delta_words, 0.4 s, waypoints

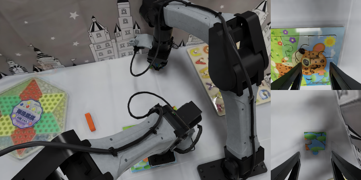R 86 649 440, 1 100 -1, 29 0 96, 55. L 60 656 117, -3 100 -3, 20 -2 -98, 49. Camera 684, 0 90 44, 100 0 0

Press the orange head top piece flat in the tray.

R right 0 tipaway 0 open 1 L right 1 up 4 tipaway 1 tipright 1 open 1
